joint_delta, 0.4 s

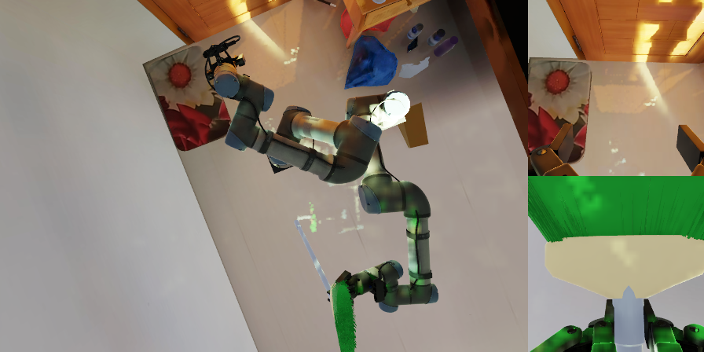R joints -286 -149 -36 85 32 -89, -551 280 904, 15 84 52, 95 -26 16, 24. L joints -44 -54 -110 -84 69 40, 381 327 828, 50 0 -86, 1 -100 0, 87. Camera -63 222 2140, 0 10 -100, -37 -92 -9

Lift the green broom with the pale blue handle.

R499497506497498499476 L524505488523522497500
